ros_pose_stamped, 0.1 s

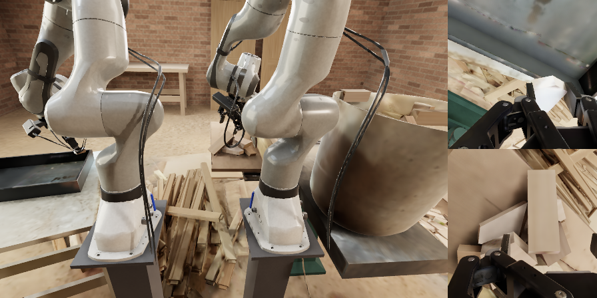R 424 -110 201, 24 20 -95, 72 62 31, 87. L 378 557 120, 17 -21 -96, 76 65 -1, 37. Camera -534 -7 599, 88 -8 -46, -7 -100 4
right_pose: {position: {x: 0.4240, y: -0.1101, z: 0.2009}, orientation: {x: 0.411, y: 0.898, z: 0.144, w: 0.068}}
right_gripper: {position: 0.0873}
left_pose: {position: {x: 0.3780, y: 0.5573, z: 0.1197}, orientation: {x: 0.414, y: 0.900, z: -0.060, w: 0.121}}
left_gripper: {position: 0.0373}

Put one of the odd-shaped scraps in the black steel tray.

right_pose: {position: {x: 0.4243, y: -0.1099, z: 0.2008}, orientation: {x: 0.411, y: 0.897, z: 0.145, w: 0.068}}
left_pose: {position: {x: 0.3773, y: 0.5702, z: 0.1135}, orientation: {x: 0.415, y: 0.899, z: -0.060, w: 0.124}}
left_gripper: {position: 0.0000}
